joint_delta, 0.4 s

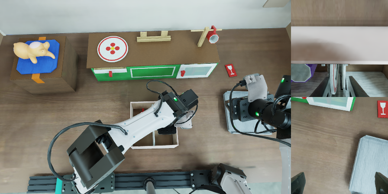R joints -20 60 62 -62 -14 -26, 250 -294 235, 53 7 -84, 17 -99 3, 72. L joints -56 113 85 -62 0 34, 212 -54 80, 0 0 -100, -100 -1 0, 19. Camera 68 28 791, 35 -1 -94, -3 -100 0

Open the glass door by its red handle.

R670580473594608693494 L510423520473499440501
